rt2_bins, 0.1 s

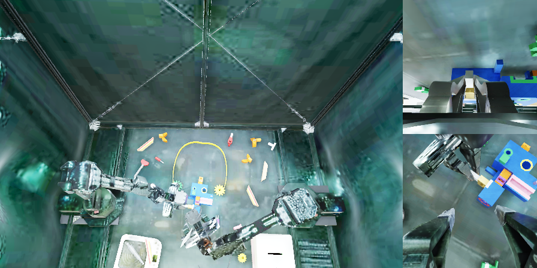R -98 31 146, 55 33 -77, 53 -85 0, 48. L -10 77 43, -17 -69 -71, 98 -21 -3, 10. Camera -226 20 1231, 44 -2 -90, 1 -100 2

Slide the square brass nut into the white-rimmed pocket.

0 128 128 128 128 128 128 17 128 127 129 127 129 129 255
